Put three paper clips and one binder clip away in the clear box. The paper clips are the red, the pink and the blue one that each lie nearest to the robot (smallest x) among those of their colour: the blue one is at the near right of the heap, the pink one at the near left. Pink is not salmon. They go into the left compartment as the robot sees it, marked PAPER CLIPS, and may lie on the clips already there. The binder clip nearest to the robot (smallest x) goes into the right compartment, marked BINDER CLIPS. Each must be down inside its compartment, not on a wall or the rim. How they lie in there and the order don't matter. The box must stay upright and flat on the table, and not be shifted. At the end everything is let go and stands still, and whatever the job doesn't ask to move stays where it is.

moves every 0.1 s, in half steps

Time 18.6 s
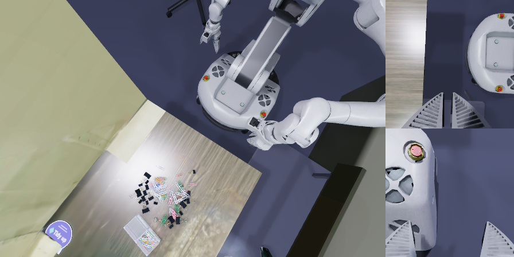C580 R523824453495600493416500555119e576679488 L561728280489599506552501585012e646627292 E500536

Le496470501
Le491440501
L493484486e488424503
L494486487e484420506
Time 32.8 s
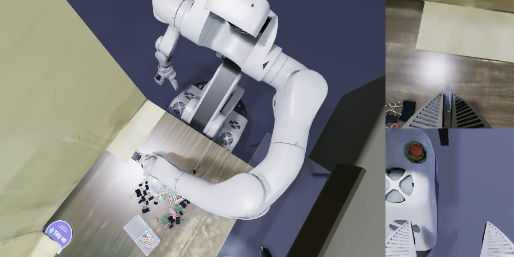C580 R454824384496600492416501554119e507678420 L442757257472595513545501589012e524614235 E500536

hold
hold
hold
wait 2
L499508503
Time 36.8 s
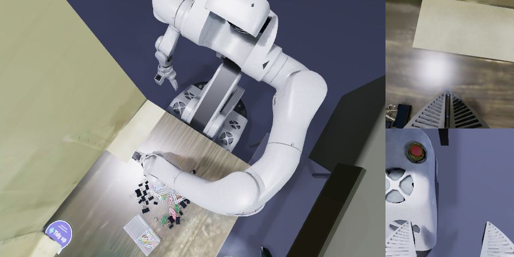C580 R454824384496600492416501554119e507678420 L441761257472595513545501590004e522617236 E500536

L493450490
L488440479
L488452479
L488468479
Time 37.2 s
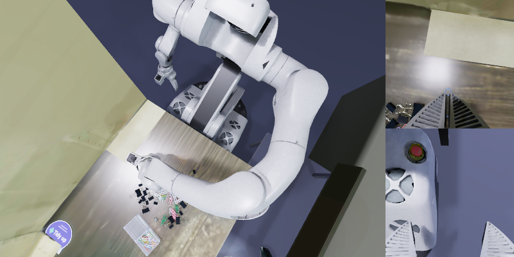C580 R454824384496600492416501554119e507678420 L439752254472595513545501589004e523611237 E500536

L495484489
L499492496
L503496501
L501496502
L501496502
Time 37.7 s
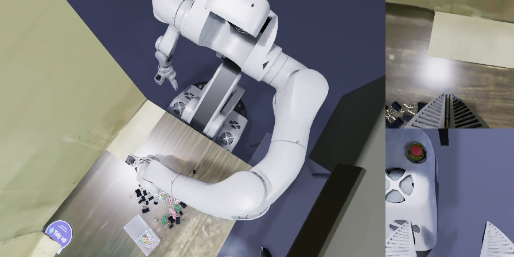C580 R454824384496600492416501554119e507678420 L439750253472595513544501590004e523611237 E500536

L501496502
hold
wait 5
L502498484
L503498469498500504500
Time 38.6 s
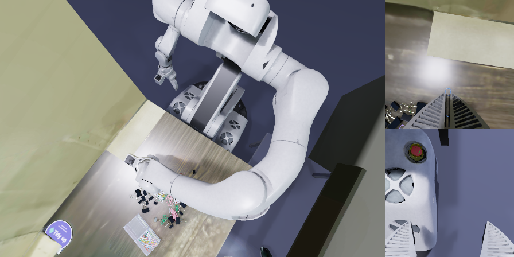C580 R454824384496600492416501554119e507678420 L439750252472595514544500590004e523610236 E500536

L504496430490500507500
L504492408488500508500
L504488387487500509500
L505486370483498511500
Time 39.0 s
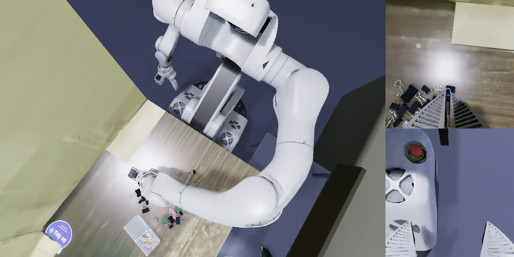C580 R454824384496600492416501554119e507678420 L441749233468595505544510589004e528609234 E500536

L506484364482498509500
L506484364482500509500
L506484364483500511500
L509486365483498511500
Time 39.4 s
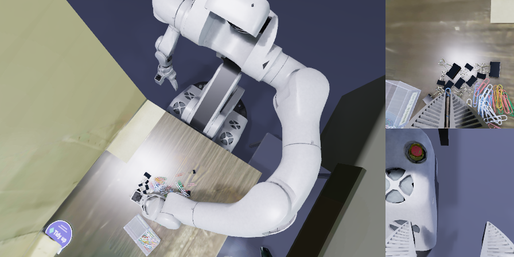C580 R454824384496600492416501554119e507678420 L442746206462592494543523587004e534609231 E500536

L509486365483498511500
L510486366482500509500
L511492378484500508500
L511494390487500509500
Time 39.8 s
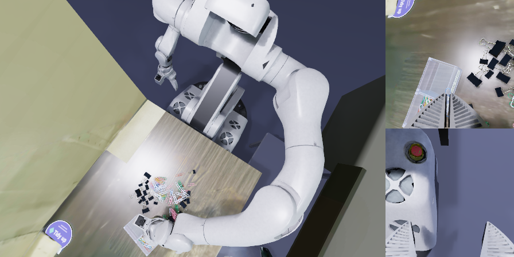C580 R454824384496600492416501554119e507678420 L444743180456588483540537584004e537611229 E500536

L509498412490500507500
L510500428491500504500
L507502452492500503500
L506504470
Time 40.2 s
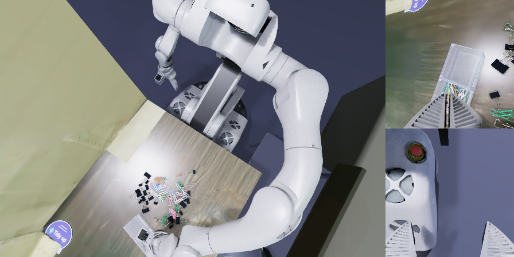C580 R454824384496600492416501554119e507678420 L445742167453586478538542582004e538614228 E500536

L505504485
L504504495
L503504501
L503504501
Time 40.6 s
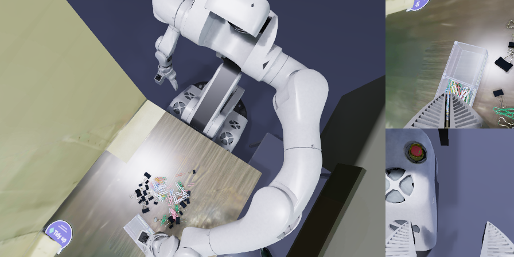C580 R454824384496600492416501554119e507678420 L445742166453585477538543582004e537615228 E500536

L503504501
hold
hold
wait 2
L494508492
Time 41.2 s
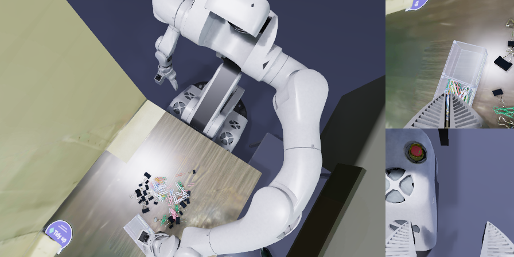C580 R454824384496600492416501554119e507678420 L445742166453585477539543582004e537616228 E500536

L489516483
L484534487
L485546491498502501500
L491542501
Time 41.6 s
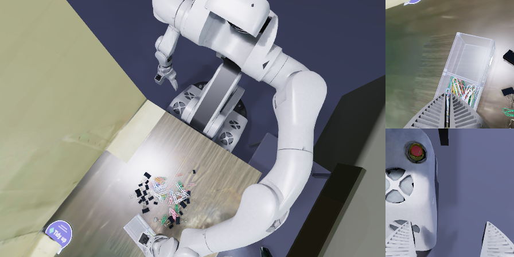C580 R454824384496600492416501554119e507678420 L444749162453585477539543581004e533623229 E500536

L493530504
L492512503
L494502502
L494496502
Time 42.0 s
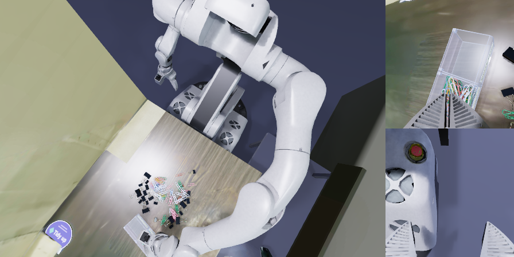C580 R454824384496600492416501554119e507678420 L444752162453585477539543581004e532626229 E500536

L494496502
L494498502
L494496502
L497498502
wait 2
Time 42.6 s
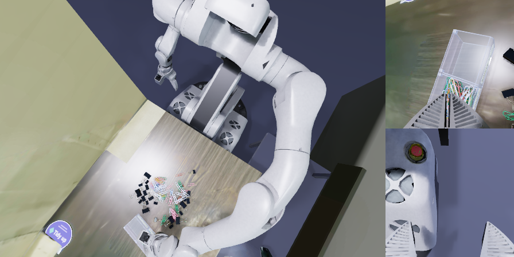C580 R454824384496600492416501554119e507678420 L443752163453585477539543581004e532626229 E500536

L498498501500500500510
L498498501500500500510
L500500500500500500506
hold
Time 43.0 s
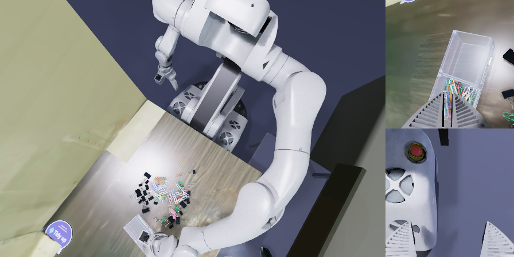C580 R454824384496600492416501554119e507678420 L443752163453585477539543581013e532625229 E500536

hold
hold
L501486502
L502472503
L515450519503494501500
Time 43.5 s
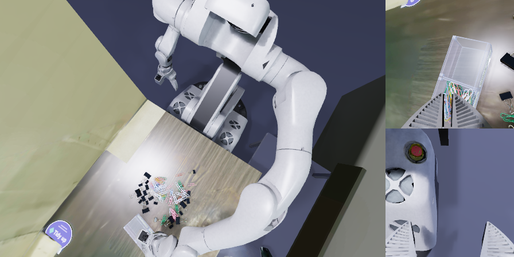C580 R454824384496600492416501554119e507678420 L443748165453585478539543581013e534622229 E500536

L529438536504488499500
L545458571513478498500
L555486598519470497500
L560502609521468496500
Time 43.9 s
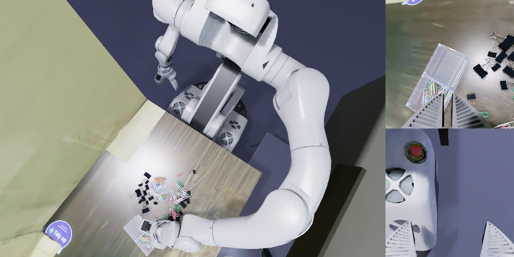C580 R454824384496600492416501554119e507678420 L451743181457588479526534591013e544610227 E500536

L561506611519470497500
L562508612519470497500
L560508613521470496500
L559510615521470496500
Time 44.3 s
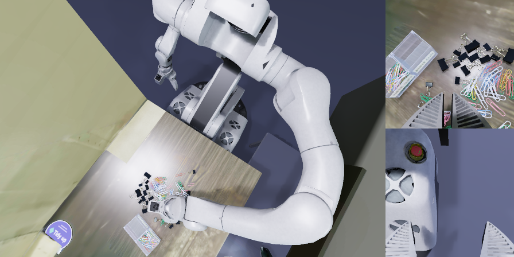C580 R454824384496600492416501554119e507678420 L462744204463591483505520598013e553607226 E500536

L559510615521470496500
L560512616522470497500
L561514618522470497500
L549524604521472498500
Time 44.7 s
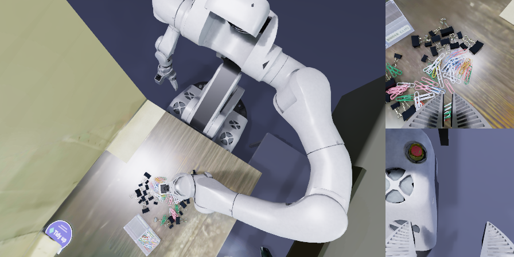C580 R454824384496600492416501554119e507678420 L473746227468594489484506599013e560609224 E500536

L542534590518474498500
L534550559511484498500
L524558537506494498500
L515546519
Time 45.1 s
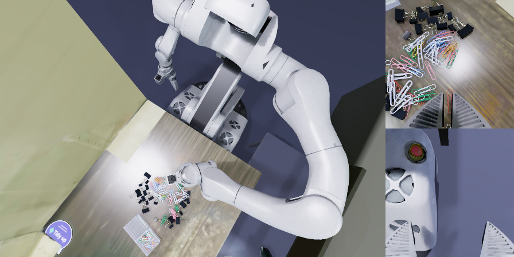C580 R454824384496600492416501554119e507678420 L478755238470595492475500597013e562615223 E500536

L508532509
L503518501
L503510501
L502504499
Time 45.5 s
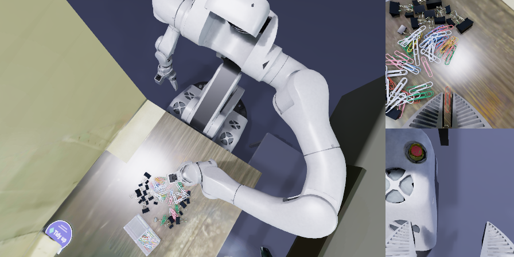C580 R454824384496600492416501554119e507678420 L479758238470595492475500597013e561617223 E500536

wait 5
L496508501
L493516500
L494518502
L496514501
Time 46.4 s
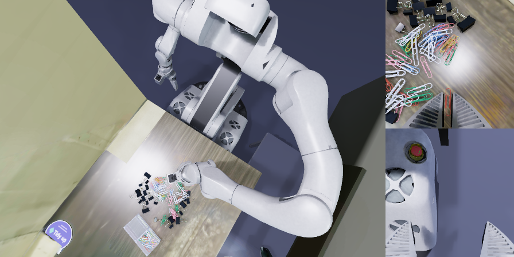C580 R454824384496600492416501554119e507678420 L478761238470595492475500597013e559619223 E500536

L497510502
L498506501
L500504500
L500504500
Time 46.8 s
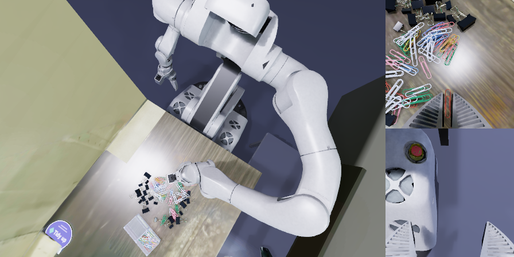C580 R454824384496600492416501554119e507678420 L478762238470595492475500597013e558619223 E500536

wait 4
L500500500498502501494
L500500500498502501494
hold
L501500504
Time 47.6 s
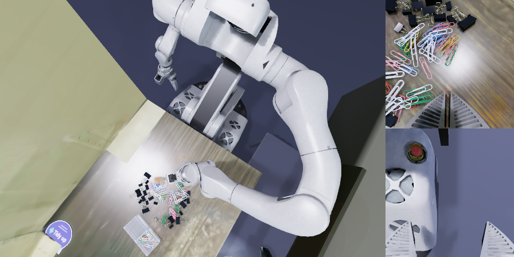C580 R454824384496600492416501554119e507678420 L478762238470595491476501597005e558620223 E500536

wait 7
L500502500
hold
hold
hold
hold
L499486498
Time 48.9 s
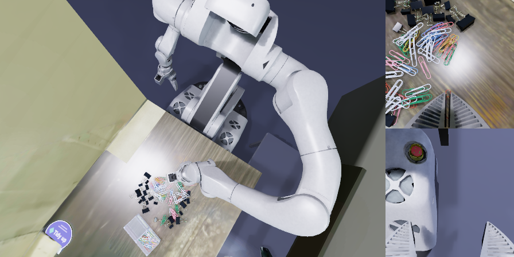C580 R454824384496600492416501554119e507678420 L478762238469595492476501597005e559619223 E500536

L499470498
L494452487
L485442474
L485454474
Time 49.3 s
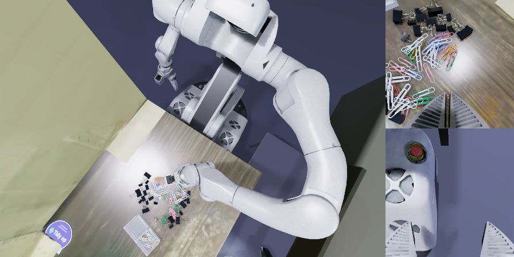C580 R454824384496600492416501554119e507678420 L476754236469595492476500597005e560614223 E500536

L489470476
L496484486
L497492492
hold
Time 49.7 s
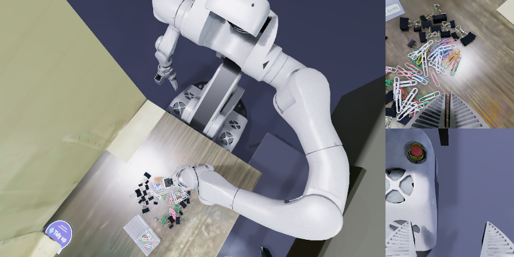C580 R454824384496600492416501554119e507678420 L475751234469595492476501597005e560612224 E500536

hold
hold
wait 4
L494498487
L488496474498504501500
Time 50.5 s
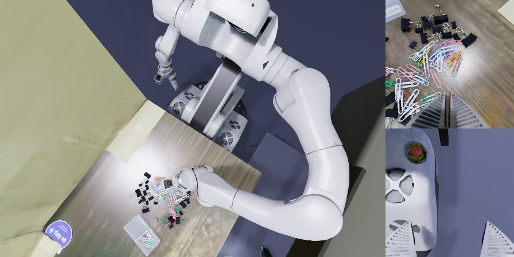C580 R454824384496600492416501554119e507678420 L474751233469595492476500597005e559611224 E500536

L474492443492510503500
L462488417487516502500
L451484393485518503500
L446482382483520504500
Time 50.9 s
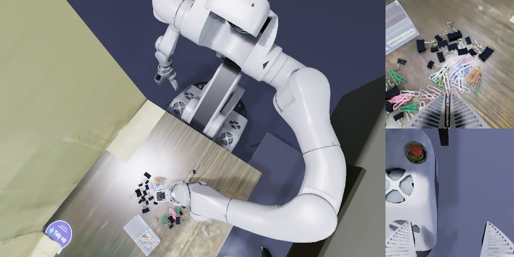C580 R454824384496600492416501554119e507678420 L466748216466593489487507599005e555609225 E500536

L447480377482520502500
L447480379482522502500
L446482378482522502500
L444484379483520504500
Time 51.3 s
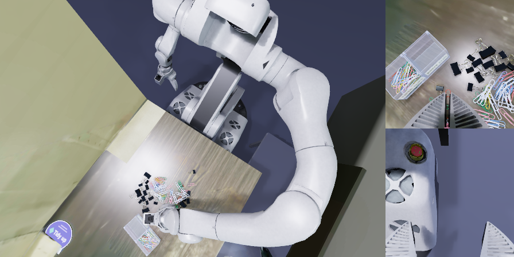C580 R454824384496600492416501554119e507678420 L455743191462591483502519598005e546609227 E500536

L444486386483520504500
L448488393483520504500
L455502410485518503500
L463518426488516503500
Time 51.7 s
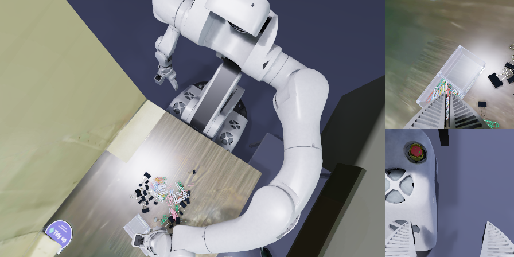C580 R454824384496600492416501554119e507678420 L445741170457588479514530595005e536614229 E500536

L476544456494510502500
L487560477
L496554493
L498540501
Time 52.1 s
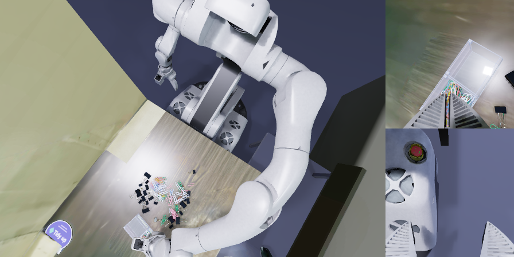C580 R454824384496600492416501554119e507678420 L443749164457587478516531594005e530623231 E500536

L499522503
L499512503
L499506503
L499504503
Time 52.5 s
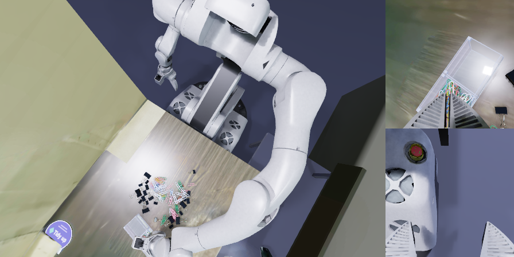C580 R454824384496600492416501554119e507678420 L443751164457587478516531594005e529625231 E500536

hold
L499504503
L499504503
hold
hold
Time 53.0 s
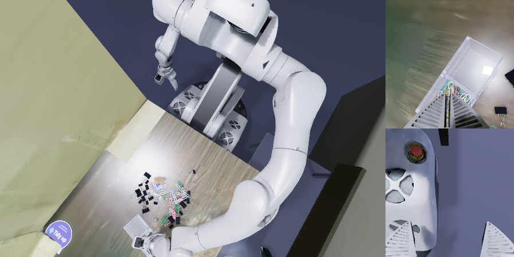C580 R454824384496600492416501554119e507678420 L443751165457587479517531594005e529625231 E500536

hold
hold
L500500500500500500509
L500500500500500500509
L500500500500500500506
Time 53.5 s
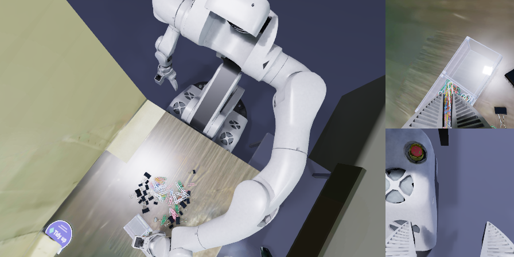C580 R454824384496600492416501554119e507678420 L443751165456587479517531594012e529625231 E500536

hold
hold
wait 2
L501484502
L504468502
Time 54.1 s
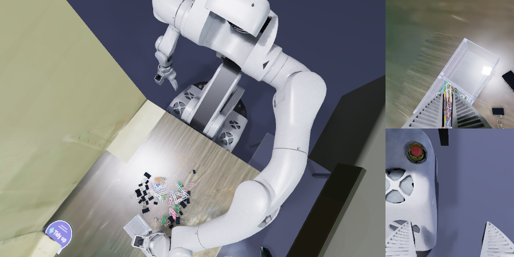C580 R454824384496600492416501554119e507678420 L442750166456587479517531593013e531623230 E500536

L526448521502496499500
L546438544505494497500
L570460574511490495500
L585486590514486496500
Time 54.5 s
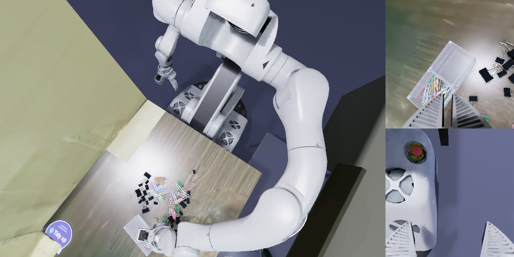C580 R454824384496600492416501554119e507678420 L452743178459589482514526596013e542611227 E500536

L598502601517486493500
L595504600517486493500
L592504600516486495500
L594506603516486495500
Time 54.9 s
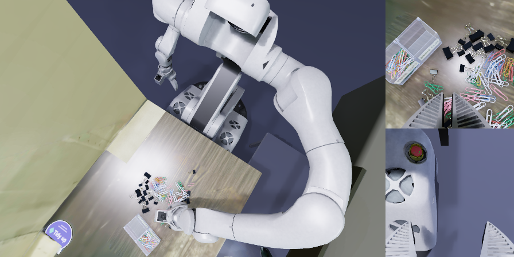C580 R454824384496600492416501554119e507678420 L470745200464593488506515599013e558605226 E500536

L594506603518486495500
L593506604518488495500
L584514595516488495500
L576522586516488495500
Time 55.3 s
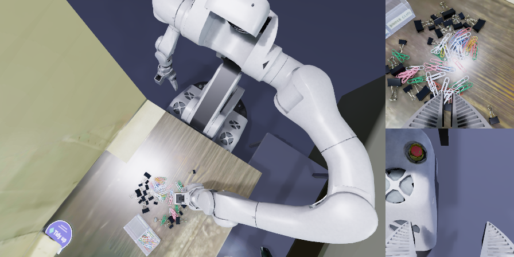C580 R454824384496600492416501554119e507678420 L488748220468595496498503600013e572605226 E500536

L556540559509492496500
L538554535504496499500
L519548518
L511534509
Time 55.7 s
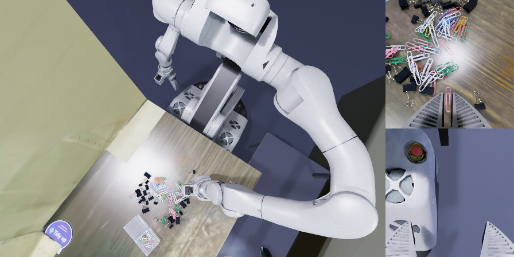C580 R454824384496600492416501554119e507678420 L494756227468595499496500600013e576610225 E500536

L504518502
L503508498
L501502497
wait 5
L496508498
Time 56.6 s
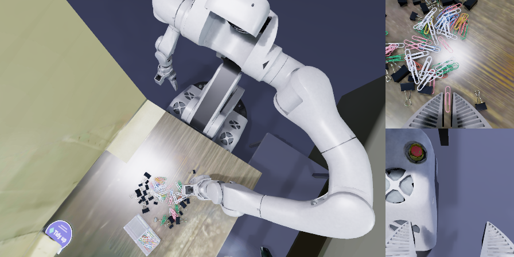C580 R454824384496600492416501554119e507678420 L495758226469595499496500600013e575611225 E500536

L493518497
L493518500
L496514501
L497508499
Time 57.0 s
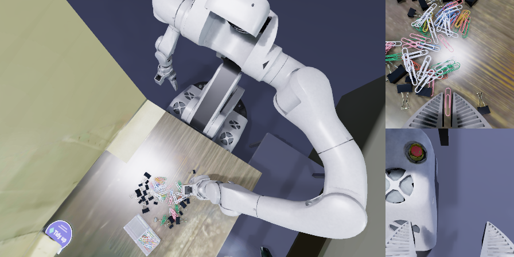C580 R454824384496600492416501554119e507678420 L494761226469595499495500600013e573613224 E500536

L497506499
L496504498
L498502497
hold
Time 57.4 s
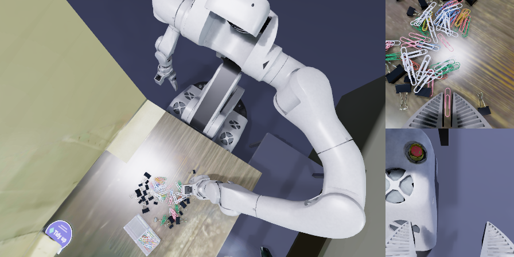C580 R454824384496600492416501554119e507678420 L494762227469595499495500600013e572614224 E500536

hold
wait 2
L499500498499502498493
L499500498499502498493
hold
